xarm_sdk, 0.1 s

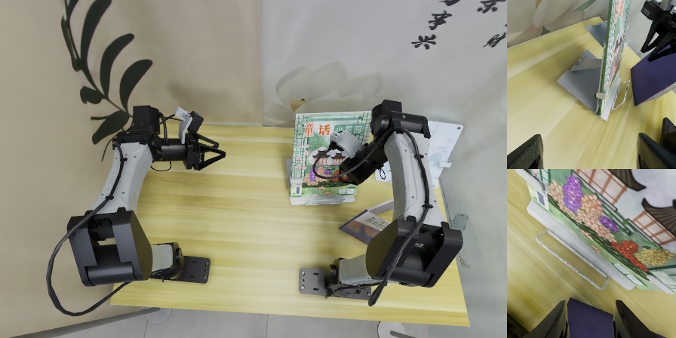R 271 -223 160, -3 20 -98, 72 -68 -16, 32. L 294 130 201, 28 -89 -35, -69 -44 58, 61. Camera -34 13 863, 39 2 -92, 9 -100 2
right.set_servo_cartesian([270.7, -222.8, 159.7, -170.9, -7.1, 45.4])
right.set_gripper_position(275)
left.set_servo_cartesian([293.7, 130.4, 200.8, 121.3, -47.6, -6.6])
left.set_gripper_position(527)

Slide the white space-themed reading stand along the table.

right.set_servo_cartesian([265.9, -203.5, 148.8, -176.3, -5.3, 59.0])
right.set_gripper_position(277)
left.set_servo_cartesian([284.4, 122.4, 210.9, 114.8, -47.6, -3.8])
left.set_gripper_position(537)
